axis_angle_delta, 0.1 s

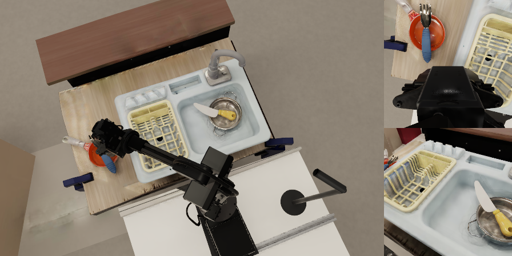R 223 181 137, 2 1 -100, 21 -98 -1, 39. Camera -36 81 1001, 26 -10 -96, -38 -92 0

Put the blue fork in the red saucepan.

position: -0.3 -1.7 0.9; rotation: -0.82 0.24 -0.52 0.7; gripper: 4.0
